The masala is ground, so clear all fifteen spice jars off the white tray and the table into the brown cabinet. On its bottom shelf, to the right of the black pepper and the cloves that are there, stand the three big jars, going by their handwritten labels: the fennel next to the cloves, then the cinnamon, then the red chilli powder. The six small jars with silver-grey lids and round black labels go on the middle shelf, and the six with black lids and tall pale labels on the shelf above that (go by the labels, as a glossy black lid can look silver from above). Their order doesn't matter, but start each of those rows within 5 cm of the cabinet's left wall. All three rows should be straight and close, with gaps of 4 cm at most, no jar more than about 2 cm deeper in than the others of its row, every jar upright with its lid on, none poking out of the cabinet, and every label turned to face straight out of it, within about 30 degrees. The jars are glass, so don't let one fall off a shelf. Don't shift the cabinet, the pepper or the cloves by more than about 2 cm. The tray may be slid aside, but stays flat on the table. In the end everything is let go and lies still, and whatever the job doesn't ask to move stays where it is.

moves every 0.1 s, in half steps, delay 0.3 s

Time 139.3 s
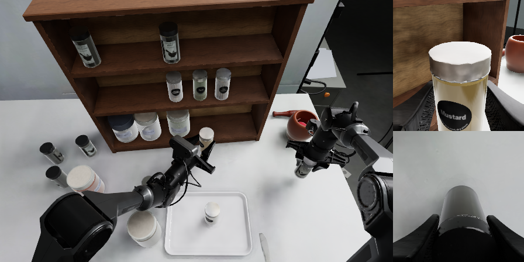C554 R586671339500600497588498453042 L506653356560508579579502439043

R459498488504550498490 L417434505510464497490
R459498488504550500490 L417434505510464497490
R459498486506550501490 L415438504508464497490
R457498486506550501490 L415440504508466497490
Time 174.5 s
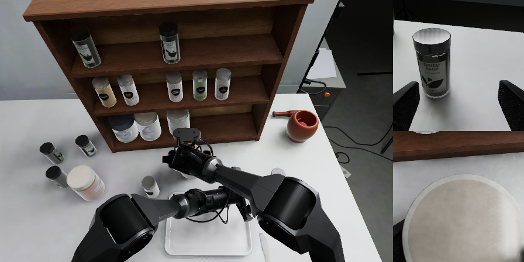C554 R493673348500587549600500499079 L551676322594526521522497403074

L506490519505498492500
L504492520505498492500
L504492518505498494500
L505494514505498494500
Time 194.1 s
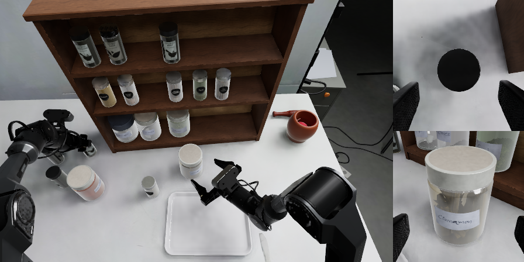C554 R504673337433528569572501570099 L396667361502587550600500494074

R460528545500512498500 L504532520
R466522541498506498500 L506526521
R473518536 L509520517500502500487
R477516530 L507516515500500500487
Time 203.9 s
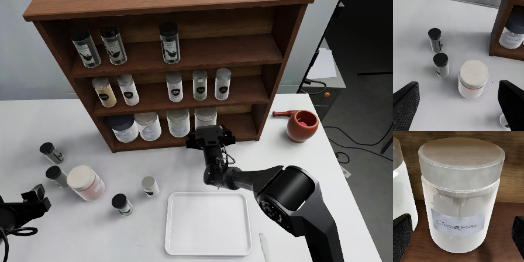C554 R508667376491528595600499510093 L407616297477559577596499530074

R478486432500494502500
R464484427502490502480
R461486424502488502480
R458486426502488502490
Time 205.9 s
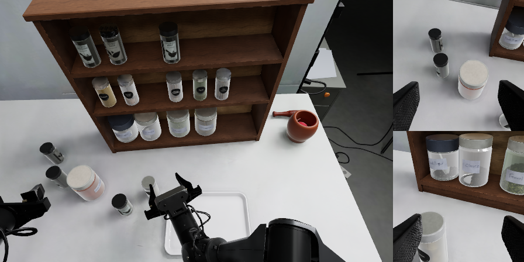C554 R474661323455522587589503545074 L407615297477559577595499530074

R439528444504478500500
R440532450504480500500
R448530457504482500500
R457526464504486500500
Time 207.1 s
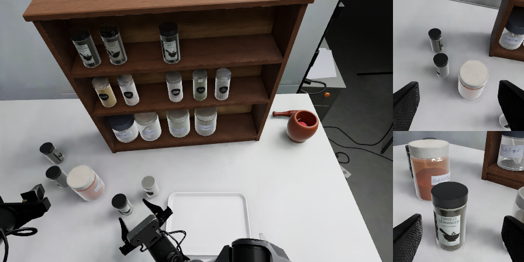C554 R451672305433518572573500568074 L407615297477559577595499530074

R488516497
R492514495
R496510496
R498508496
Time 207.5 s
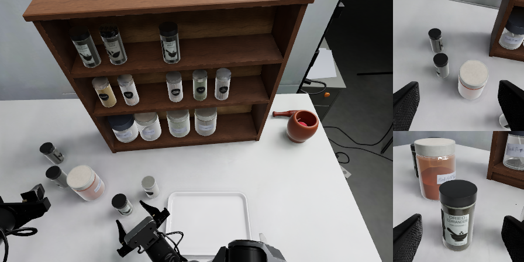C554 R449673304432518571572501569074 L407615297477559577595499530074

R499508494
R501508494
R501510494
R500508496
R500506498
hold
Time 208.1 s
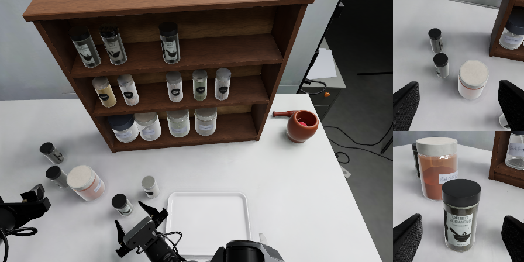C554 R448674304432518571572501569074 L407615297477559577595499530074

hold
hold
hold
R489510509 L493510511492506501500
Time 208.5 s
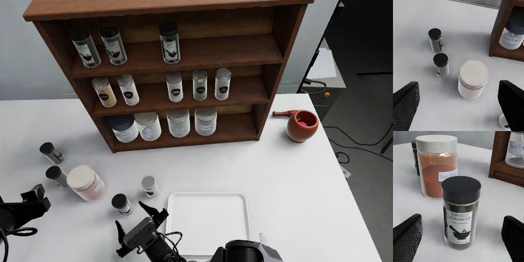C554 R448674304432518571572500569074 L407615297477559577595499530074

R478518520 L488522523484512505500
R469522527 L481538536475520506500
R469522535 L478548544472524503500
R473516536502498500500 L472554548470526501500
R475510532 L467558549472528501500
R480506526 L465562549474530500500
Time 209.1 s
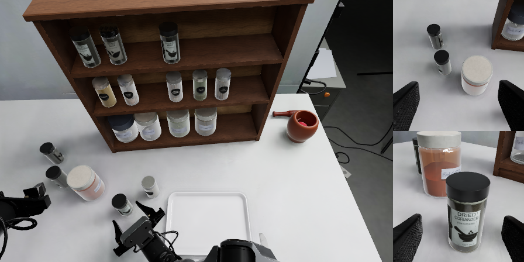C554 R444677305431518570572501570074 L405619300480566573597505523074

R482502524 L465562549478532500500
R484502521502500498486 L464560549482532498500
R486502519502500498486 L461560551484532499500
R493500515502500498488 L461558551486534499500
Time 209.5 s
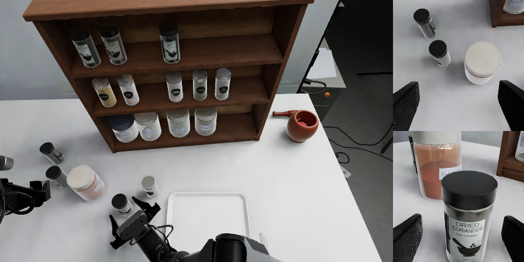C554 R440680310431518570571502570074 L400629307490578562599508506074

R497500512502500498494 L461560551488536499500
R499498510502500498492 L462560549490538499500
R499498508502500498494 L462560547490538499500
R499496508502500498460 L460558547492540497500
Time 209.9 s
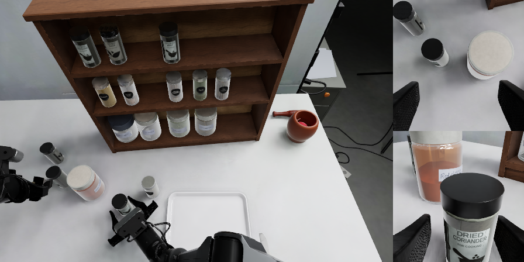C554 R438681311431518570571502570057 L394640315502584554599507486074

R499496508502500498460 L458560544494542497500
R497496506502500500460 L460562541494544495500
R499496506500502500460 L463564535497544494500
R500478504500502500460 L467562531499540492500
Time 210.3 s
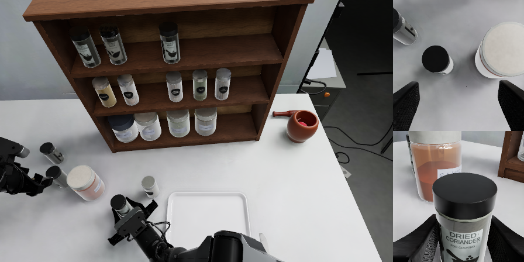C554 R438681312431518570571501570043 L387649323513588546593505464074

R502462502 L470562525501538490500
R504436502 L482552520501528490500
R506414505500500504490 L490544517501520492500
R511404509499498506490 L499526510501510492500
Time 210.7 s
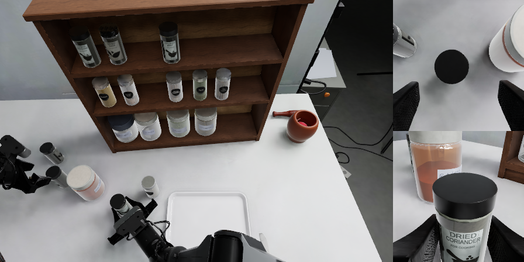C554 R438681312431518570571500571043 L381658328523589541584504445074

R515402513497496506490 L502514504501506494500
R517410514497494506490 L504506500503502494500
R520414520498490504490 L506504499
R526416526498488504490 L504504498501500494500
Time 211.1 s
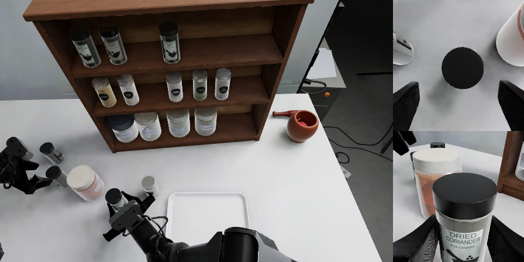C554 R438669313430518569570501571043 L378666332530588537576502435074

R531414531496488504490 L504504496
R524436522495490506490 L504506496
R528440525496492504490 L504504496
R536442529496490504490 L502504496
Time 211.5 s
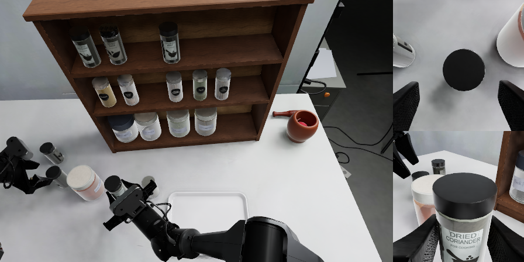C554 R441656317426519565566503575043 L378666332530588538575502434074

R545436538494490501490 L502502498
R536446529496492504490 L502504498
R536446529496494502490
R541446532496496500490
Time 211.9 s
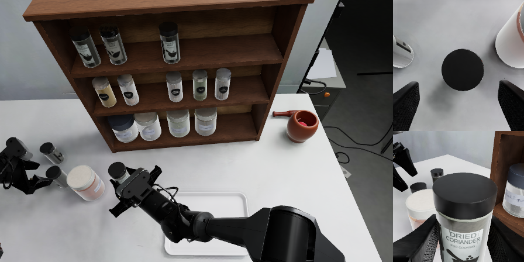C554 R445647323423520560562505578043 L378666332532587538575501434074

R549440538494496499490
R540450530
R540446528498500500490
R540438530498502500490
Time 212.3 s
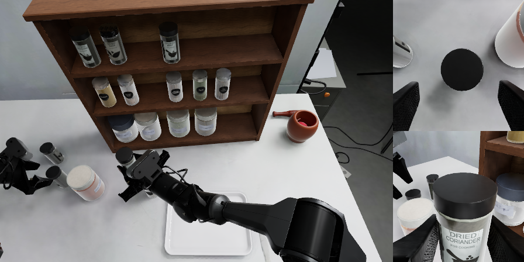C554 R451639329421522557560506580043 L378666332532587538575501434074

R547426536498504500490
R536434529
R536430527500506502490
R538426527502506500490
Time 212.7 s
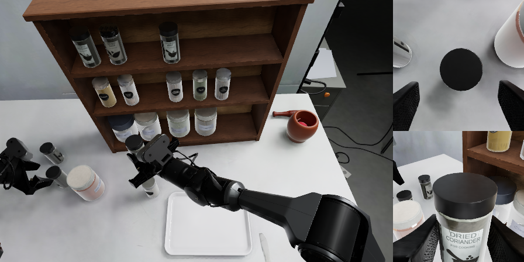C554 R458634335422526557560506580043 L378667332532587537575500434074

R543416532502508500490
R534428525502508502490
R536426523502510502490
R540424524502514500490
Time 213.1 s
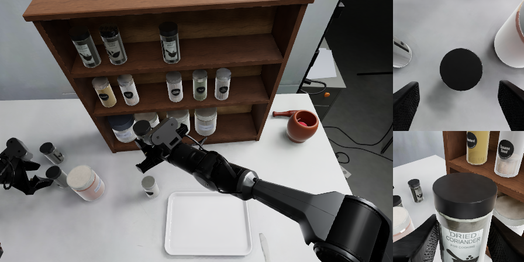C554 R464627340424528558562505578043 L378667332532587537575500434074

R548414528502516500490
R536426519504514502490
R538428519504518502490
R544428522504522500490
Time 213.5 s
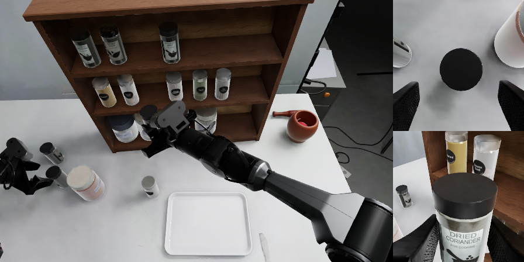C554 R471617346429530563567503574043 L378667332532587537575500434074

R554418529504526500490
R542430520504520502490
R544432520504522504490
R550432521504526504490
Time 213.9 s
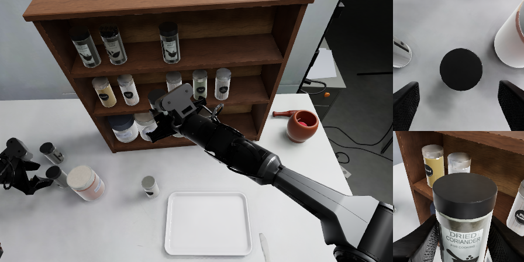C554 R476609350435531569573500568043 L378667332532587537575500434074

R558426525504530504490
R564422526507534507490
R568422528509538509490
R558432521507534509490
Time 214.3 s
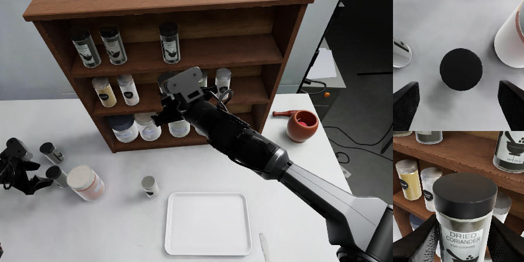C554 R484599356447531579582498556042 L378667332532587537575500434074

R553440519507530509490
R543450514507526509490
R535462513507522507490
R525472510505518507490
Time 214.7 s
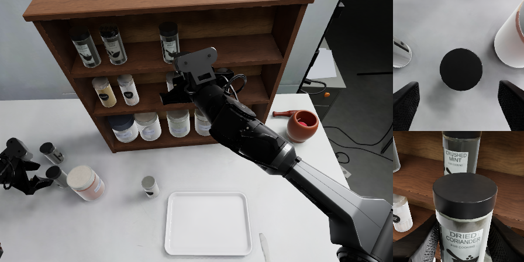C554 R494589361463526589592497539042 L378667332532587537575500434074

R519478510503514506490
R515482509503512506490
R511484507504510504490
R511484507504510504490
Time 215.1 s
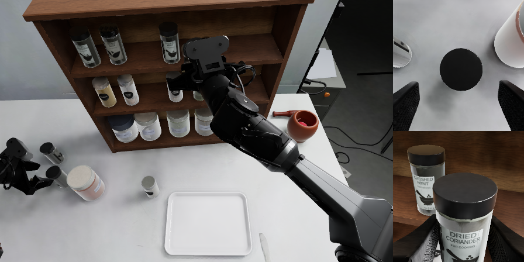C554 R500583364474522594596498527042 L378667332532587537575500434074

R511484507504510504490
R508486505504508504490
R506488505504506504490
R503490506504504504490
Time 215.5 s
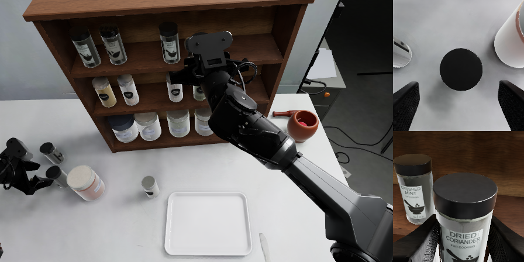C554 R503581366479520596598499521042 L378667332532587537575500434074

R502492504
R502494502
R500494500
R500494500
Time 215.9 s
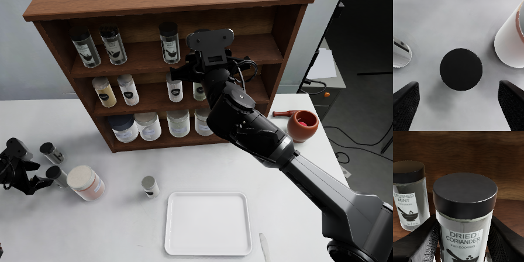C554 R504580367482518597598499518042 L378667332532587537575500434074

R500496500
R500496500
R500496500
hold
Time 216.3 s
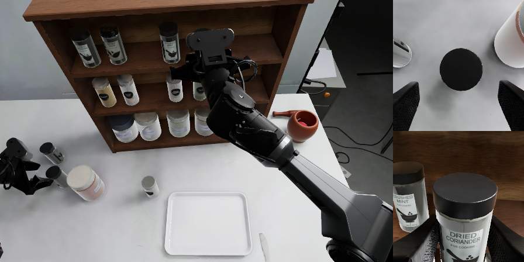C554 R504579367482518597598500518042 L378667332532587537575500434074

hold
hold
hold
R496500518 L507516507
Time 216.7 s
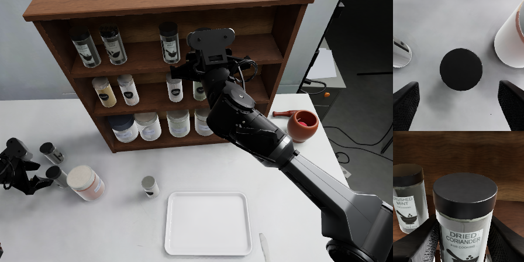C554 R504579367482518597598501518042 L378667332532587537575500434074

R495500536 L513534513
R492504547 L515542517
R489506551 L518542522
R486508549 L516534520
R486506547 L513528517
R486506541 L511522515502502502487
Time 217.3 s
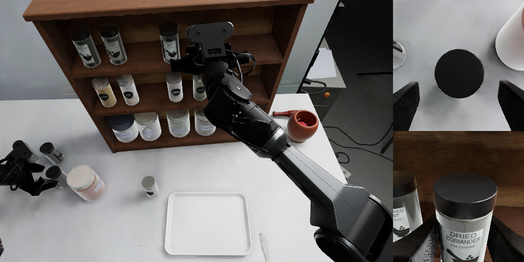C554 R504579373484517597599501516042 L380672333533587537576499435074

R487504537 L509518513502502502487
R490506527 L507510511502500500487
R490508517 L503504508502500500493
R493510511 L503502506502500500492
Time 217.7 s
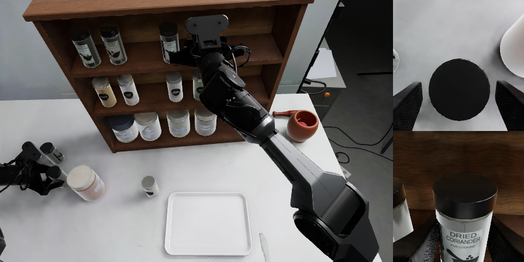C554 R502581381484518597599501516042 L382677335532587537576499435065

R491510507 L504500504502502500494
R493508505 L504500504500502502460
R494506501 L504500504500502502460
R496508502500498500521 L502500502500502500460
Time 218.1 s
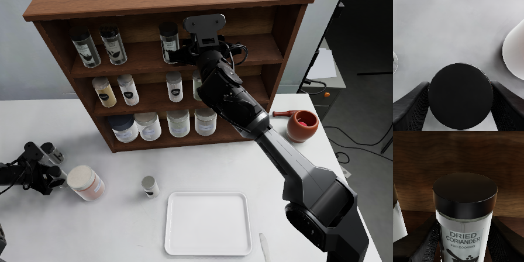C554 R502582384484518597599501516042 L382678335532587537576500435053

R496508502500498498521 L500500502500502502460
R496506502500498498518 L500482500500500500460
R496508502 L500464500
R497508494 L500458504
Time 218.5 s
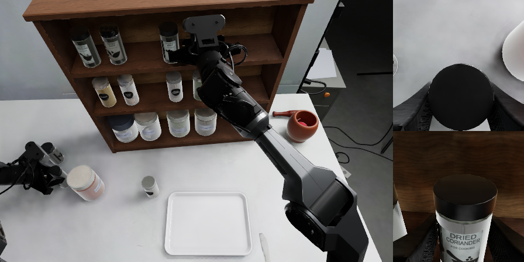C554 R501582385483517597599501517052 L382678336533587537576500435043

R499508488 L499452506502500504490
R502502478 L512440525505492509490
R503490470 L523432540505484510490
R504482460 L536428551509476511490
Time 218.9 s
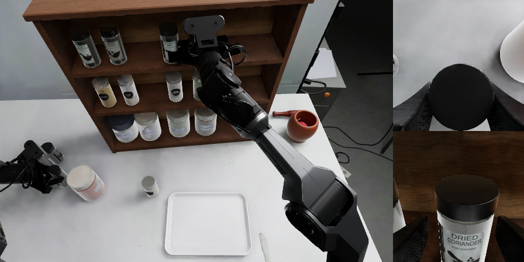C554 R501583385483517597599500517063 L383676336533587537576499435043

R502482454 L539428554511474511490
R503484448 L546434550511472511490
R505484444 L552442543511474507490
R507484442 L559448535510474505490
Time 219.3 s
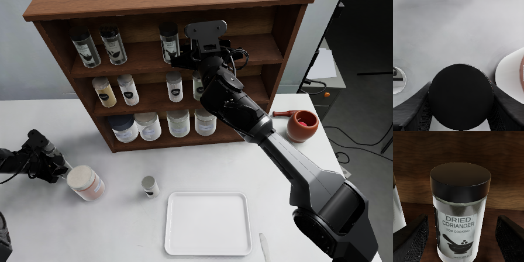C554 R503584381484519597599500516063 L388668342527588540580502441043

R511486443 L564454528510476501490
R515488439498502502500 L568462520508478499490
R518488437 L571468514506480499490
R517490439 L574474509504482496490
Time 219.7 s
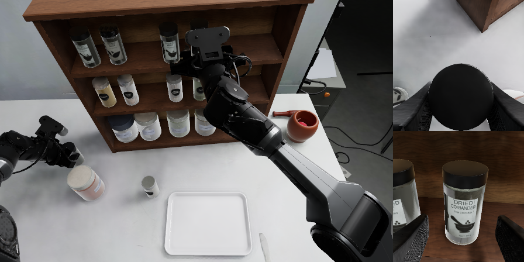C554 R503582373482518597598500518063 L399660349519587546587507451043

R519490445498502500500 L574478503504482496490
R515494465 L575484497502482496490
R512498481 L575486495500484496490
R507500489 L573492492498484496490
